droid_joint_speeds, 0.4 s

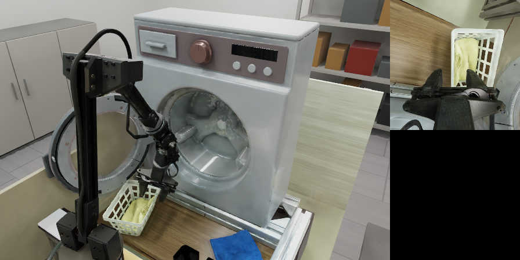R joints 9 13 42 26 41 -34, 229 79 98, -9 24 -97, -36 90 26, 38. Camera -186 -326 599, 72 49 -50, 56 -83 0

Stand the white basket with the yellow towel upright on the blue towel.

[0.07, 0.31, -0.01, 0.21, -0.29, -0.18, 0.33]
